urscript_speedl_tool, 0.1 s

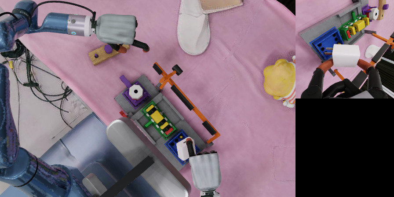R 129 1240 38, -6 76 65, -22 -64 74, 50, tips 29 96 123, 23 137 140, 4 69 73, -14 77 68, -33 79 67. L -40 1162 321, 43 87 -24, 88 -46 -9, 57, tips -17 85 129, -3 134 152, 7 71 81, 25 77 72, 45 80 77. Camera 1374, 0 99 15, 100 0 0

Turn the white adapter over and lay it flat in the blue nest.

speedl(in_tool([-0.009, -0.004, -0.020, -0.09, 0.16, 0.27]), a=5) # right
rq_move(255) # right
set_thumb([0.000, 0.000, 0.000]) # right
set_index([0.000, 0.000, 0.000]) # right
set_middle([0.000, 0.000, 0.000]) # right
set_ring([0.000, 0.000, 0.000]) # right
set_little([0.000, 0.000, 0.000]) # right
speedl(in_tool([-0.052, 0.095, -0.004, -0.04, -0.25, -0.21]), a=5) # left
rq_move(81) # left
set_thumb([0.000, 0.000, 0.000]) # left
set_index([0.000, 0.000, 0.000]) # left
set_middle([0.000, 0.000, 0.000]) # left
set_ring([0.000, 0.000, 0.000]) # left
set_little([0.000, 0.000, 0.000]) # left
